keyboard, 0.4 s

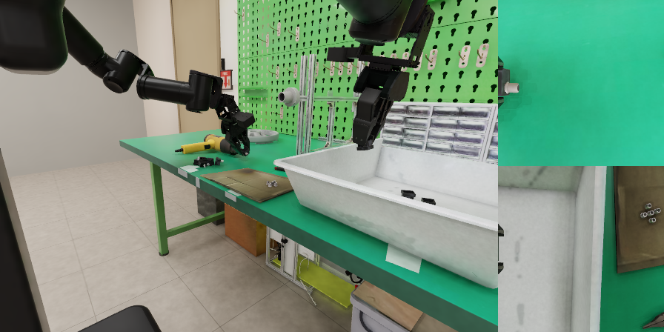R 250 92 553, -13 98 16, 77 0 63, 22. L -21 216 1001, 35 89 30, -73 46 -51, 26. Camera 255, 0 27 96, 100 0 0

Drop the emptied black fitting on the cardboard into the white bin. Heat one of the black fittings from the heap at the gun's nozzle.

R> a1 w1 x22 L> x26
